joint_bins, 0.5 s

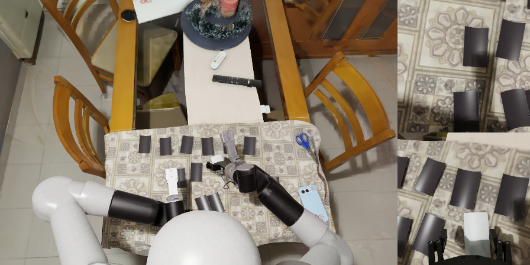R joints 27 37 -47 -108 94 46 -52, 440 -76 56, 48 30 -82, 28 -94 -18, 68. L joints -75 32 108 -128 -147 -22 79, 236 77 59, 16 3 -99, 17 -99 0, 63. Camera 75 1 1243, 38 0 -92, 0 -100 0

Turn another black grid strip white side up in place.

122 134 135 120 135 123 134 254 132 125 134 136 132 128 123 237
